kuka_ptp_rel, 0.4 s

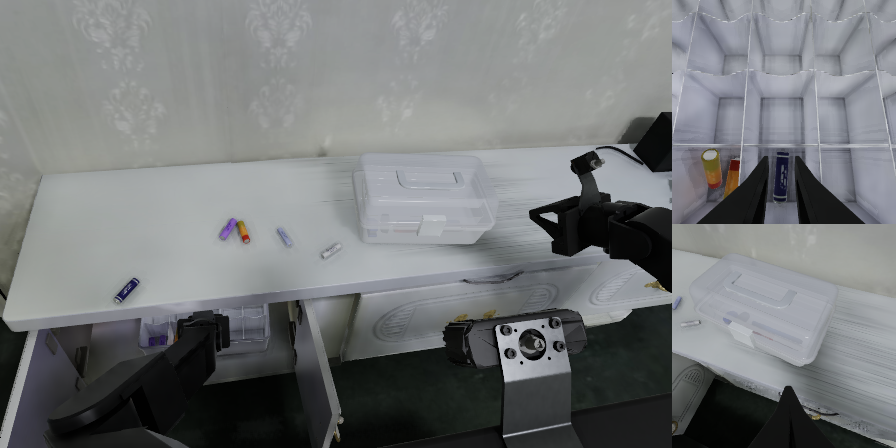R joints -86 81 93 -134 -87 -33 30, 506 -286 517, 77 27 -58, 34 -94 1, 0. L joints 36 -26 -73 52 72 21 -11, 643 252 67, 64 -3 -77, -5 -100 -1, 19. Torso joints 274. Base. Camera 81 193 1022, 64 -23 -73, -21 -97 12

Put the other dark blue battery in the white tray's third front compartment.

L: PTP_REL {A1 0.00, A2 -0.20, A3 0.12, A4 1.08, A5 0.00, A6 1.24, A7 0.09}
L: GRIP(19.2)
